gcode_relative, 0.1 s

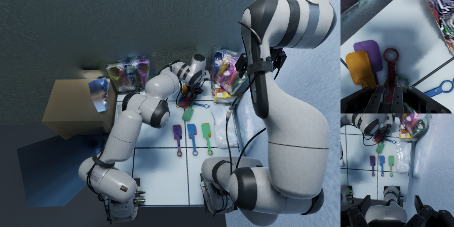R 271 -321 614, 0 0 -100, 0 -100 0, 90. L 608 -198 22, 0 1 -100, -66 -75 -1, 16. Camera -171 4 1183, 48 -2 -88, -7 -100 -1

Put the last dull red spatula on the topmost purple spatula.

T2 G91 G1 X0.3 Y0.1 Z8.8 A0.0 B0.0 C0.0 S0.4
